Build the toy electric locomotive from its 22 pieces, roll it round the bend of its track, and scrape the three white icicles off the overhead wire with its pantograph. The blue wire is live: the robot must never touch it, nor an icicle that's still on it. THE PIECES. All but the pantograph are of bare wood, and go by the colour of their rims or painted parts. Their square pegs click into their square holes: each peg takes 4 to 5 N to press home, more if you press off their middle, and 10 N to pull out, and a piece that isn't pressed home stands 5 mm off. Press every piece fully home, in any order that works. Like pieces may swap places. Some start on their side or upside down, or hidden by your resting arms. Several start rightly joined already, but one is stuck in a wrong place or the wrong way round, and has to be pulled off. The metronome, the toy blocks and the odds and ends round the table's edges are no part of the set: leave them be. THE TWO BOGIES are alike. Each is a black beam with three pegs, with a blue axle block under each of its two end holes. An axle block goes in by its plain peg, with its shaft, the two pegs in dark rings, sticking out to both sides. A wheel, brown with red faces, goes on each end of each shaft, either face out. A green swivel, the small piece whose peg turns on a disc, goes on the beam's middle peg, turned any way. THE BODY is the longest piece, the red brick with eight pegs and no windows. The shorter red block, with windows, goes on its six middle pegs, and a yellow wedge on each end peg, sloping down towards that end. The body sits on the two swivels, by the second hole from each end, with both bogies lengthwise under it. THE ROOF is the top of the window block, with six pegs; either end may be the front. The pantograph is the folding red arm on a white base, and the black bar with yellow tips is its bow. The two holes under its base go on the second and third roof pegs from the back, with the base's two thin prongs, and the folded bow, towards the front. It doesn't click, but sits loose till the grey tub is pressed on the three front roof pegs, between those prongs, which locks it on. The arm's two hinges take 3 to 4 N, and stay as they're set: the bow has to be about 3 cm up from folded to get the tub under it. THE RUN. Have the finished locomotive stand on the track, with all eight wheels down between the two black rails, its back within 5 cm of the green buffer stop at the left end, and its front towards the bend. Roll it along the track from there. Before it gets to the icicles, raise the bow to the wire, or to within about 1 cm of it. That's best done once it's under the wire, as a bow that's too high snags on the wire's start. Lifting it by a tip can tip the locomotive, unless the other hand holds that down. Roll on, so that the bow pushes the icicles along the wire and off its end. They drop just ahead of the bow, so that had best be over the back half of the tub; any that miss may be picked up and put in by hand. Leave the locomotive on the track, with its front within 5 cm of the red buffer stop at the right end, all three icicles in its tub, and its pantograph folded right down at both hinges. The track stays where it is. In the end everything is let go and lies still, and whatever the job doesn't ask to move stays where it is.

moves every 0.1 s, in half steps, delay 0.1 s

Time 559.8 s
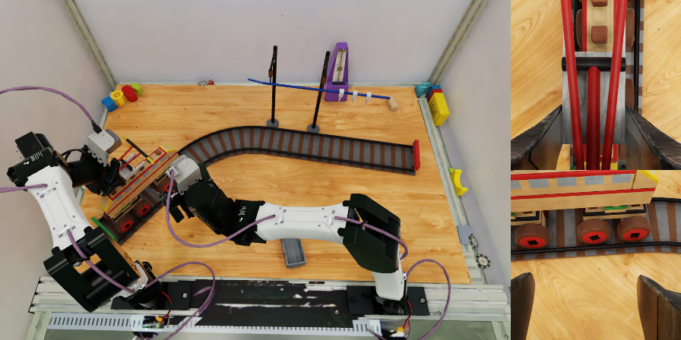C560 R445691352438535570574496567073 L410693359547564561574510433042

L509514491499500493490
L509514491499500493490
L511514492497500492490
L511512492497500492490
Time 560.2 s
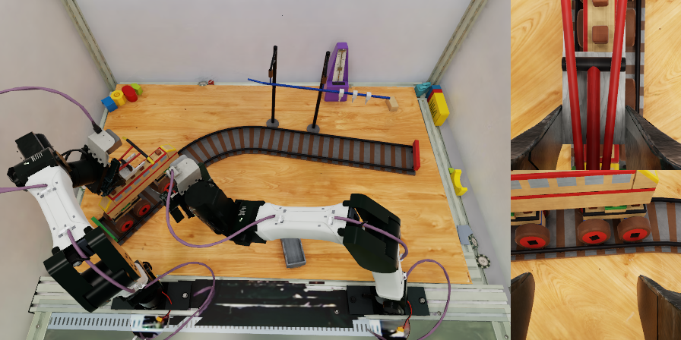C560 R445691352438535570574496567073 L410693359547564561574511433042

L509510491497500492490
L509510491499500493490
L511510492499500493490
L509510491497500492490
L512512490497500492490
L512512490497500492490
L512512490497500492490
L512512490497500492490
L512512490497500492490
L512512490497500492490
L509510491499500493490
L505504494
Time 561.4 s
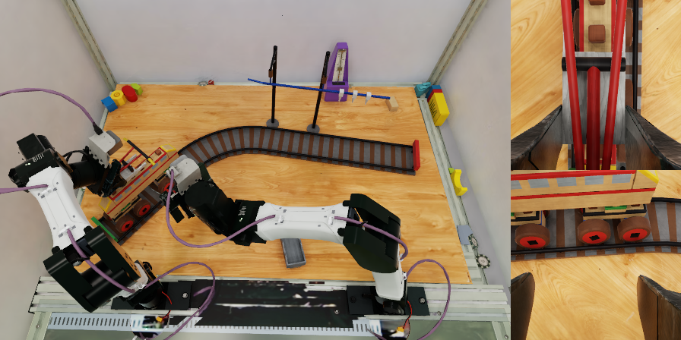C560 R445691352438535570574496567073 L411694359548564561574509433042

L504498495
L504498497
L504498497
hold
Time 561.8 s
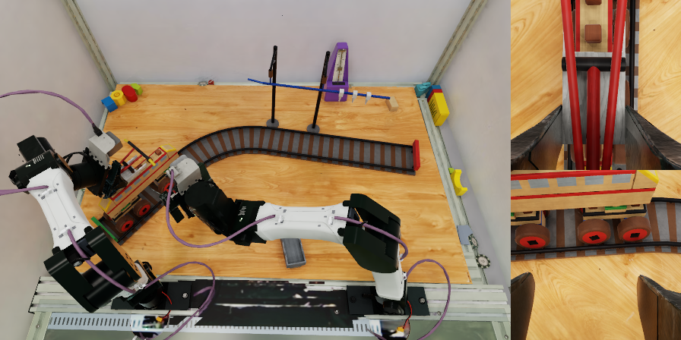C560 R445691352438535570574496567073 L411694358548563561574508433042

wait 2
L501504498497500496490
L500508500
L499512502495500496490
L499516502494502495490
L496518503492502494490
L496522503490500493490
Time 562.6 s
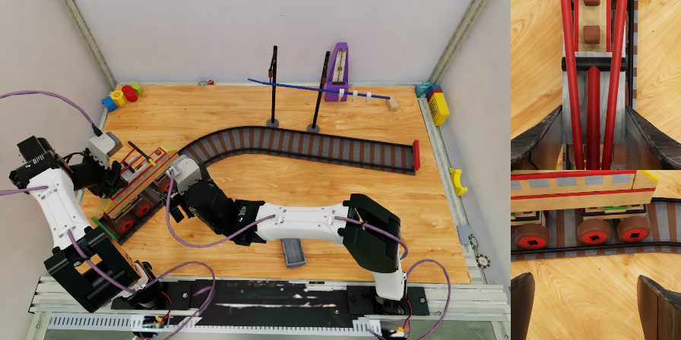C560 R445691352438535570574496567073 L411695358549563561574507433042

L496520503490500493490
L497518501492500494490
L497518501492500494490
L497520501490500493490
